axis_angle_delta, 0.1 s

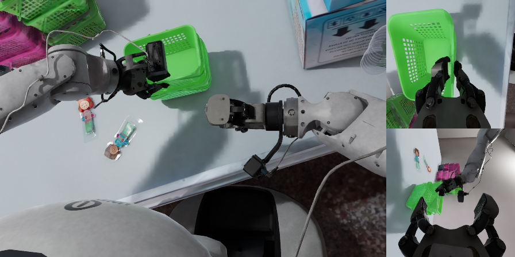R 304 -37 248, 1 100 1, 0 -1 100, 119. L 423 114 166, 20 -48 -85, -97 -18 -13, 9. Camera 149 -203 878, 20 30 -93, 4 -95 -30

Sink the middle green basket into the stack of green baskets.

right position: 0.0 0.0 0.0; rotation: 0.97 -0.24 -0.06 0.1; gripper: 12.0
left position: 0.1 -0.1 -2.0; rotation: -0.76 -0.64 0.05 0.3; gripper: 0.0
